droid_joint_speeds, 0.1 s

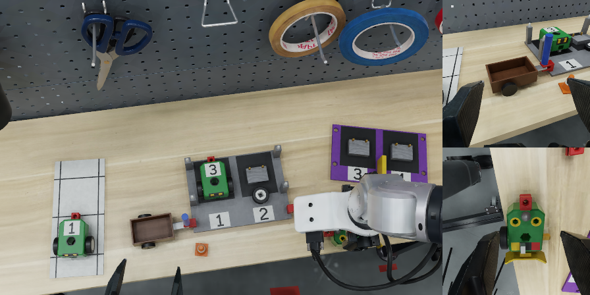R joints -77 -50 92 -3 35 53 27, 231 -145 59, 0 0 -100, 100 -8 0, 52. L joints 7 14 -9 33 -10 -49 -10, 195 151 57, 95 -23 -22, -24 -97 0, 75. Camera 107 55 787, 35 -3 -94, -10 -100 0

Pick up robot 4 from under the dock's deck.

[0.02, 0.03, 0.01, 0.04, -0.01, -0.02, 0.00, 0.36, 0.00, 0.00, 0.00, 0.00, 0.00, 0.00, 0.00, 0.09]
